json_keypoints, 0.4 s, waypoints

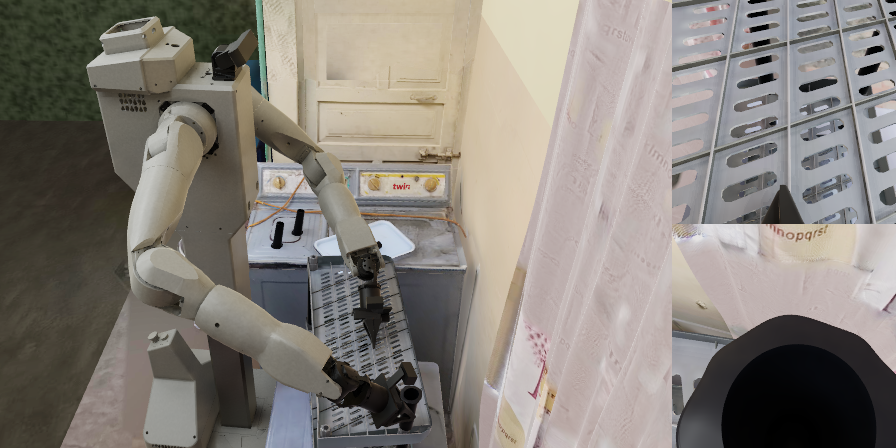R 627 -684 585, 71 27 -65, 35 -94 -1, 32. L 540 -433 532, 14 -82 -56, -98 -18 1, 0. Camera 567 -1598 1704, -9 82 -56, 99 11 0
{"right": {"points": [542.3, -715.9, 663.1, 618.2, -659.6, 584.8, 636.1, -708.1, 584.4]}, "left": {"points": [523.8, -335.5, 598.8, 530.5, -435.2, 531.7, 550.2, -431.7, 531.4]}}

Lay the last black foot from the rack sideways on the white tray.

{"right": {"points": [551.9, -713.8, 706.7, 635.9, -670.5, 632.1, 643.1, -689.2, 632.0]}, "left": {"points": [522.6, -334.8, 591.0, 530.2, -432.2, 520.7, 549.9, -428.5, 520.5]}}
